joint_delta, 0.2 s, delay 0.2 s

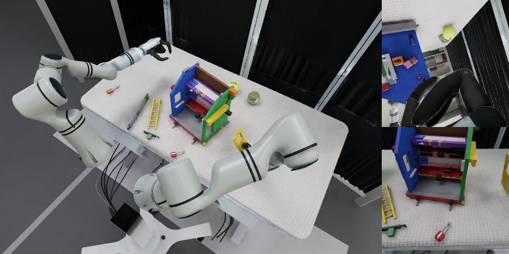R joints 64 -56 -10 -101 3 7 68, 400 -243 90, 76 65 -7, 21 -34 -92, 19, tips -15 98 107, -32 116 133, -29 87 77, -41 86 60, -60 81 54. L joints -29 -87 -46 -68 -99 -30 -201, 567 269 193, 30 -91 -30, 93 21 30, 25, tips 16 95 111, 41 115 137, 36 84 80, 48 85 63, 64 81 53. Camera -136 -338 976, 46 31 -83, 57 -82 0

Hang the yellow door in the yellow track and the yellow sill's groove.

R535503472563595343590481t500500500m500500500 L500500500500500500500506t500500499i500499500l500500500
